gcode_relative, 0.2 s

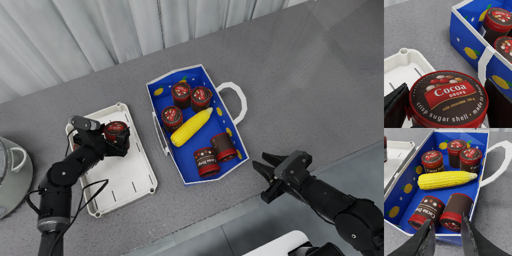R 268 -222 204, 82 28 -50, 29 -96 -7, 22. L 517 82 134, 61 -57 -56, -65 -76 7, 65. Camera 162 -7 793, 39 -15 -91, -39 -92 -1

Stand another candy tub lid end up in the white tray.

T1 G91 G1 X0.0 Y0.0 Z0.0 A0.0 B0.0 C0.0 S23.0
T2 G91 G1 X-18.5 Y33.8 Z1.4 A-1.6 B-3.2 C13.0 S53.6
